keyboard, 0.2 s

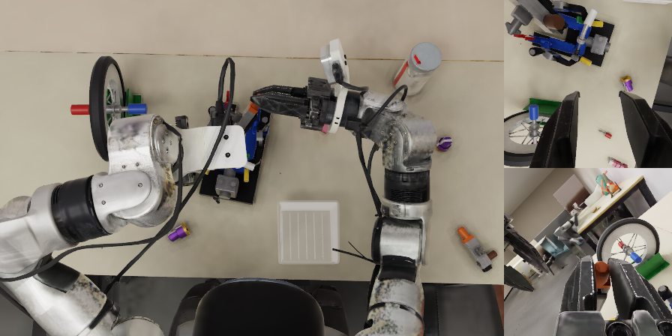R 11 705 274, -99 -3 15, 9 65 75, 12. L -74 697 181, 20 97 15, 9 14 -99, 28. Camera 938, 0 97 25, 100 0 0

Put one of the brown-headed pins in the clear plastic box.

R> d4 w1 k3 j4 x12 L> d25 r15 w9 i4 e3 j2 x1
